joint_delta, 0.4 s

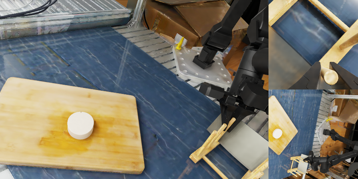R joints 37 101 61 -22 0 -2, 325 250 78, 37 29 -88, 63 -77 1, 7. Camera 832 291 427, -66 -45 -61, -70 67 27

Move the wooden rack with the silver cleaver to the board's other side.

R499502498508499500519
